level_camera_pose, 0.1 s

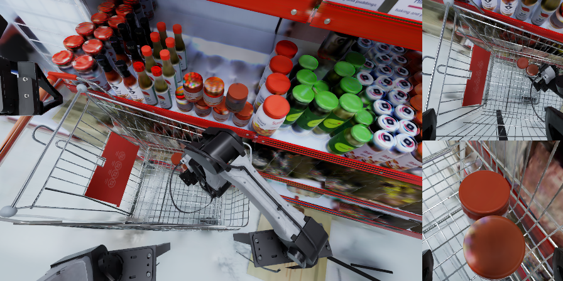R -57 804 270, -49 70 52, 69 -6 72, 91. L -282 242 189, -4 87 49, 100 1 7, 87. Camera 562, 5 89 45, 100 -5 0
R486701317451570552569494572091 L430561297496587549600501507087

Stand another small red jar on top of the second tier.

R486702318451570552568494573092
